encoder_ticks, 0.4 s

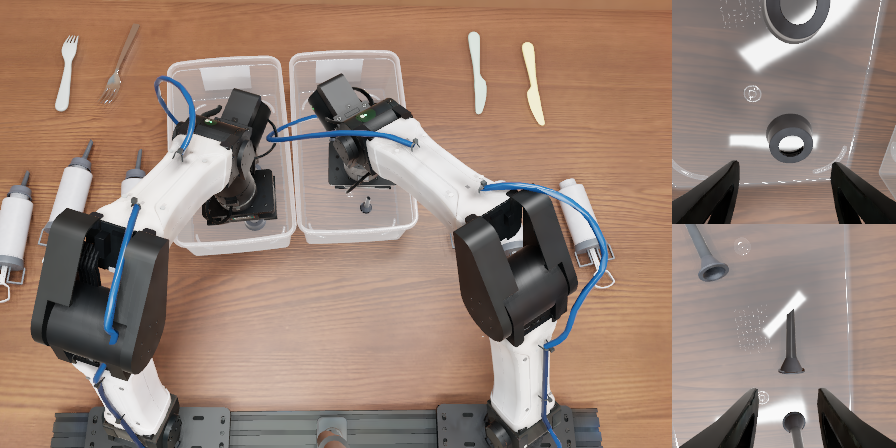R joints 33 122 92 -50 11 31, 393 -47 50, 24 -8 -97, -3 -100 8, 38. L joints -17 109 72 -53 4 -22, 323 134 47, 0 -8 -100, 8 -99 8, 56. Camera 22 35 892, 32 -4 -95, -1 -100 4
2420,3435,3090,1476,2177,2406,38,1855,3284,2871,1451,2097,1795,56

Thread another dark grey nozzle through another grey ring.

2416,3462,3063,1517,2178,2407,37,1859,3299,2834,1508,2122,1798,54
